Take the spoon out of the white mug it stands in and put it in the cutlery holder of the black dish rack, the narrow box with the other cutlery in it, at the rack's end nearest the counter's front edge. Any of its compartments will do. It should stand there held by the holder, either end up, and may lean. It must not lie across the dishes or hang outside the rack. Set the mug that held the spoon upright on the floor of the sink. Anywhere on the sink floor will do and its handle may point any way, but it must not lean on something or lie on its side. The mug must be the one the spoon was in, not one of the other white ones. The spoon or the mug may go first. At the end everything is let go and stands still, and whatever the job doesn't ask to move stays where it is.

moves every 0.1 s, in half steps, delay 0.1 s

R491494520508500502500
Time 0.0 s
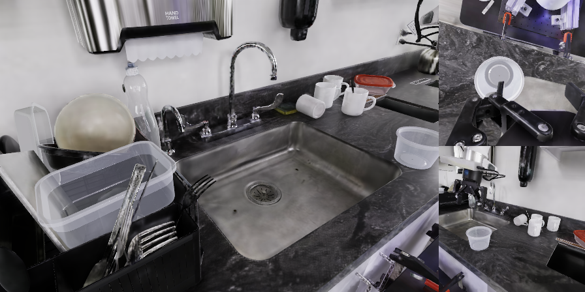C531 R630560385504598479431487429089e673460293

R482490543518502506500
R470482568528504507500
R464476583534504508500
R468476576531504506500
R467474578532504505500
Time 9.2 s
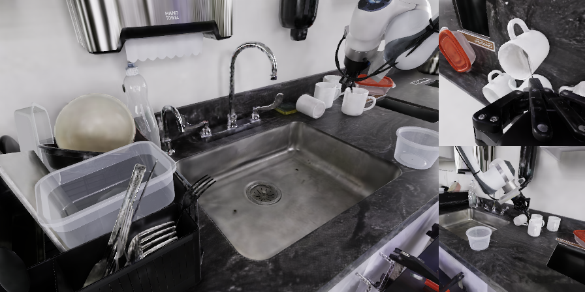C531 R617573474525578557430556455003e645462348

R475370476
R477356468
R482374464499502495497
R487398462497502494497
R494438466496502495497
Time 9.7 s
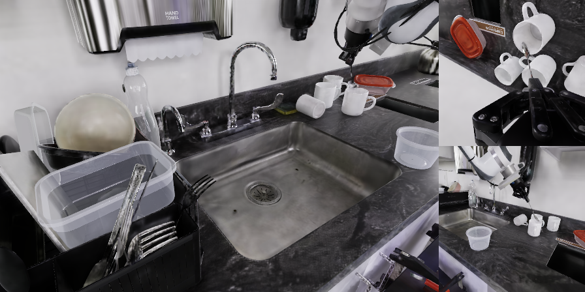C531 R612551473524577559430556455003e646459339

R498470471494504494497
R501490475493504496497
R501498478493504496497
R500496479493502496497
R499496478493502496497
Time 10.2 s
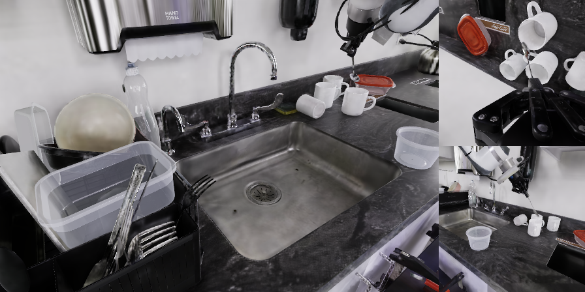C531 R612548472525577559431557456003e646458336

R498494483495502497497
R498492487
R501492494
R502496497
hold
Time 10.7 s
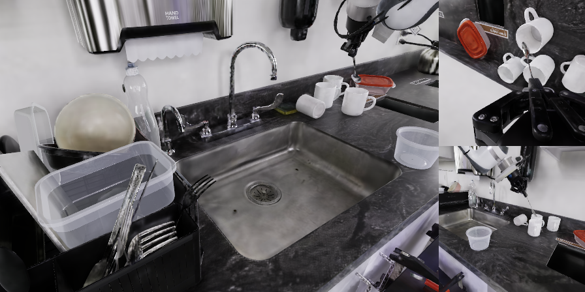C531 R612547470526578557431557455003e646458334

hold
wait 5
R487496479498494503497
R471488458495488504497
R455478437493482508497
R446468422495476509497
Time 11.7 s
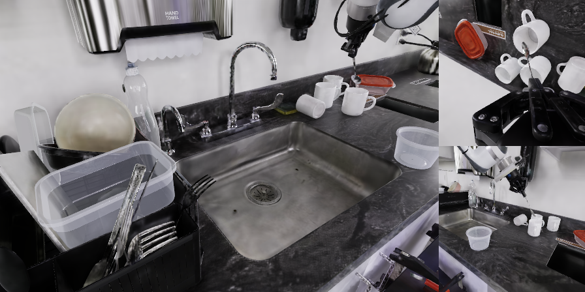C531 R609547466524580555432554451003e647457331

R447466421495476509497
R450466418497476510497
R450466418496474511497
R449468417496474511497
R463474440498480508497
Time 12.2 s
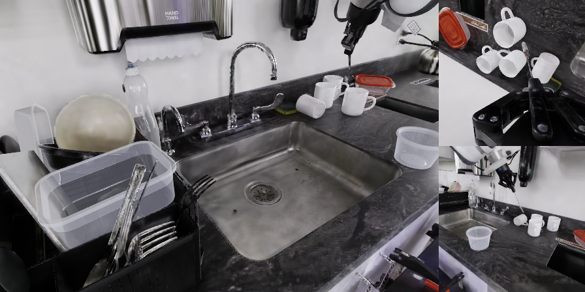C531 R598541451512584553437548438003e649455320

R465474441498480508497
R462474439497480510497
R455472430497478510497
R467476446498482508497
R467476442498482508497
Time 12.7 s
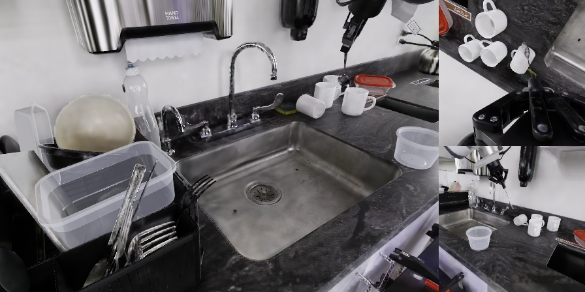C531 R590537439501586551444543429003e652455311

R465478436495480509497
R459476428493478508497
R470480444494484506497
R470480441496484507497
R465482436493482508497
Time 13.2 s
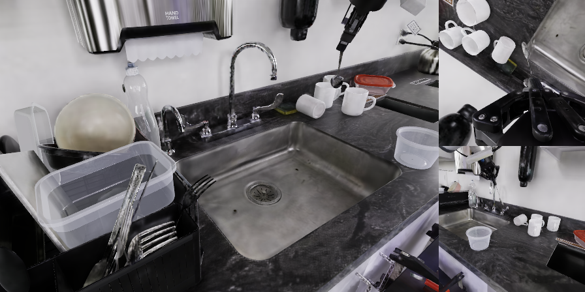C531 R582534428492588547451537422003e657456304

R457482427493478508497
R469484443494482506497
R467484442496482507497
R464484438493482508497
R458484429492478509497
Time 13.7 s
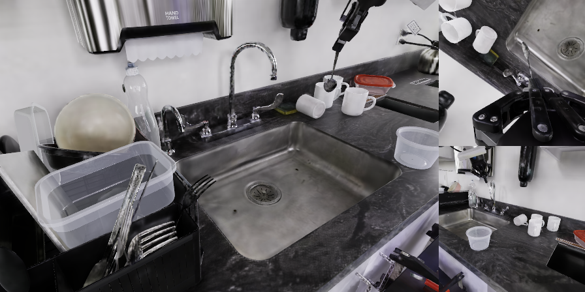C531 R574533416483590541459532414003e661457300

R469486445496484507497
R469484443496482507497
R464484438493482508497
R456484428492478509497
R468484447493484508497
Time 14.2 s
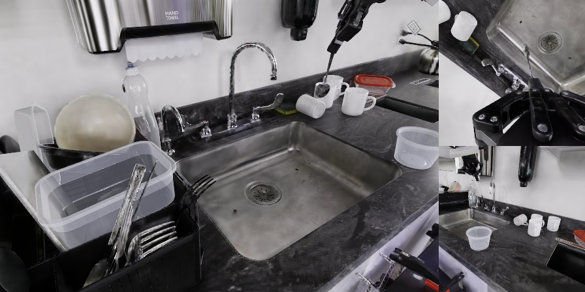C531 R565531403475590534469526408003e666458298

R467484446493482508497
R464484442493482508497
R454484432492478509497
R466486448495484509497
R465486445495484509497
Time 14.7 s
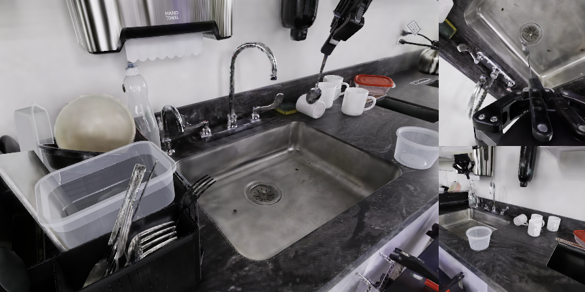C531 R557529391467591526480520404003e670458298

R464484442493482508497
R457482431492478509497
R467484449493484508497
R466484448493484508497
R460482445493482508497
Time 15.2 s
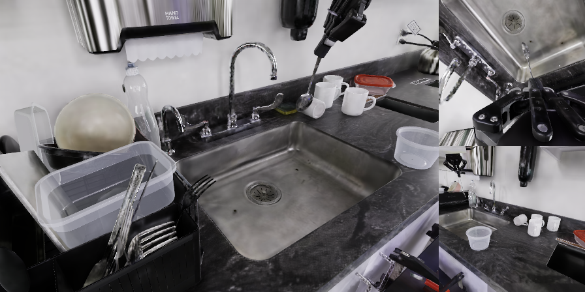C531 R550528379461590518490516402003e672459299

R452482435492478509497
R462482450493484508497
R459480451493484508497
R454478448493482508497
R445474438492478509497
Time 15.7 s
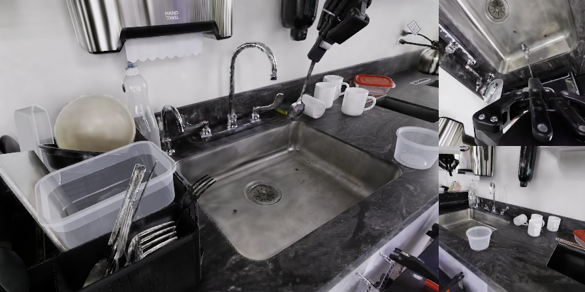C531 R542527366456589509502511401003e674459301

R454476455493484508497
R452476456493482508497
R446478453493482508497
R436478442491478508497
R445482459492484507497
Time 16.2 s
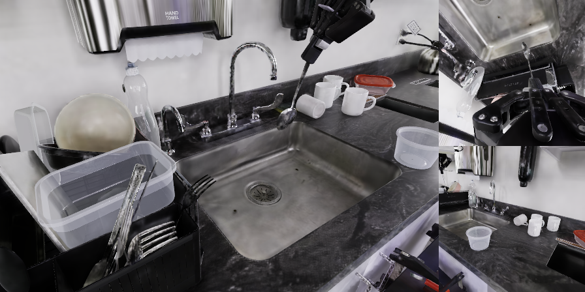C531 R535525353451587499514507401003e675458304

R442482457492484507497
R438482455492482507497
R431480444491478508497
R441482462493484508497
R438482460493484508497
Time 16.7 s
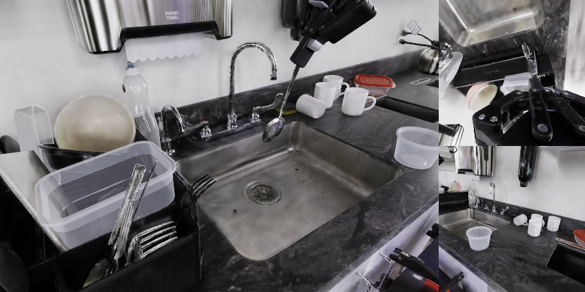C531 R528523340448585488526502404003e672457307

R435482456493482508497
R426480444492480509497
R437484461493486508497
R433484459493484508497
R431484456493484508497
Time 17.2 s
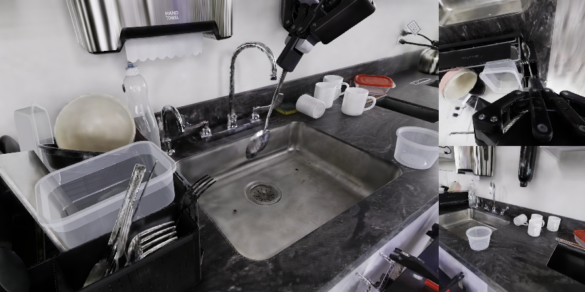C531 R520521329448582478538499407003e668456310

R427482451492482509497
R434484462493486508497
R439486469496488507497
R444488477496490507497
R448488479496490507497
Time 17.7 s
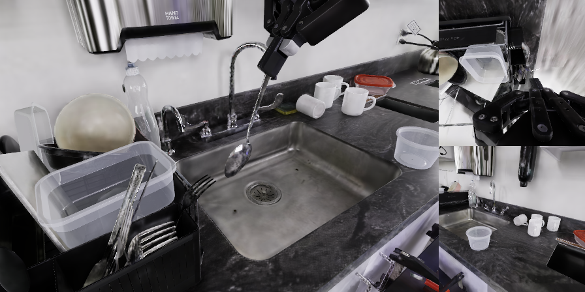C531 R513520318447579469547497412003e663455312

R452488484497492505497
R455490490497494505497
R459490495498496503497
R461490496498496503497
R463492497
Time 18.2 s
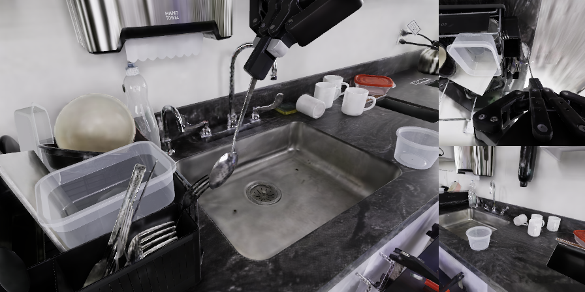C531 R510519313448578465552496415003e659455313

R463492497498496503497
R465492496
R468494503
R473494507
R475494511
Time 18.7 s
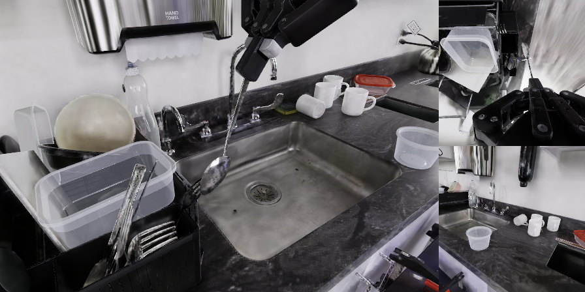C531 R508518311448577463554496416003e657455314

R475494511
R477494512
R479496509
R484498507
R491500504
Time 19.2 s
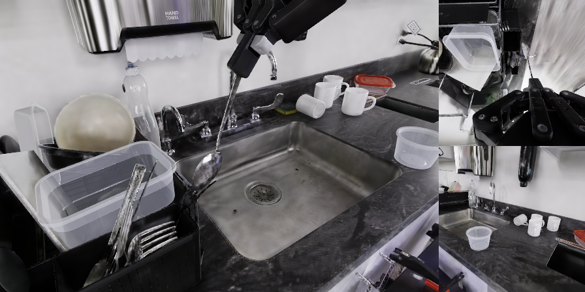C531 R505518312447577463554496416003e656455314

hold
hold
hold
hold
hold
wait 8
